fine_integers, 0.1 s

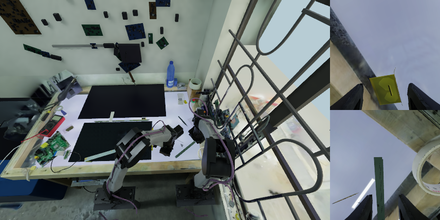R 281 -262 85, 5 -8 -100, -81 -58 0, 27. L 236 -72 14, -3 2 -100, 91 -40 -4, 46. Camera -92 -28 878, 62 -4 -79, -4 -100 2
28137,-26221,8469,27517,-14122,1270,2652,23584,-7226,1397,-26010,-16975,177,4552

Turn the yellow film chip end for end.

28125,-26220,8459,27497,-14149,1284,2686,23644,-7237,1121,-26266,-16978,101,4096
